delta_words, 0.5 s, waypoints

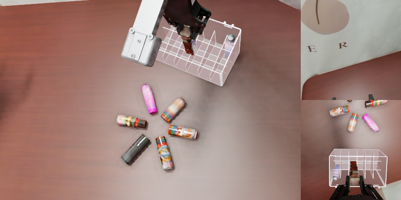R -53 548 338, 0 100 0, -88 0 48, 19. L -499 542 367, 27 57 78, 94 4 -35, 70. Camera 707, -20 92 35, 98 22 0

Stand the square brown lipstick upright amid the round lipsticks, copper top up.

R left 64 up 5 near 101 tipaway 0 close 5
